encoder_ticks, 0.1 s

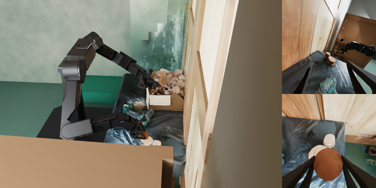R joints -4 44 16 -106 -42 -14 50, 433 -328 145, 70 10 -70, 14 -99 0, 61. L joints 35 -37 -56 89 67 -30 -1, 439 36 246, 34 -94 5, -90 -31 31, 84. Camera 546 -1549 1284, -9 82 -56, 99 11 0
2001,2551,2229,839,1566,1883,2613,61,2445,1626,1416,3063,2805,1702,2034,84

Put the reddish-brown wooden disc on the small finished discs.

1962,2537,2248,875,1569,1890,2618,48,2445,1626,1416,3063,2805,1702,2034,85
